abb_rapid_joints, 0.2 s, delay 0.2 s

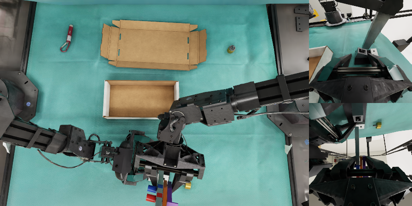R joints 10 19 7 58 61 81, -229 -27 146, -77 11 -63, -17 -99 4, 33. L joints -26 31 36 -24 -49 13, -171 -16 29, -13 -94 -33, -99 15 -4, 62. Camera -130 9 684, 20 -2 -98, 1 -100 2
T_ROB_R: MoveAbsJ [9.6,19.4,7.1,58.1,61.1,80.5], vmax, fine, tool0;
T_ROB_R: g_MoveTo 32.6;
T_ROB_L: MoveAbsJ [-26.1,31.0,35.7,-24.4,-49.3,12.6], vmax, fine, tool0;
T_ROB_L: g_MoveTo 61.9;

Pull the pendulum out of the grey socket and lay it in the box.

T_ROB_R: MoveAbsJ [11.0,18.9,0.5,39.7,63.1,83.1], vmax, fine, tool0;
T_ROB_R: g_MoveTo 0.0;
T_ROB_L: MoveAbsJ [-29.7,14.2,52.2,-29.8,-49.1,13.8], vmax, fine, tool0;
T_ROB_L: g_MoveTo 62.1;
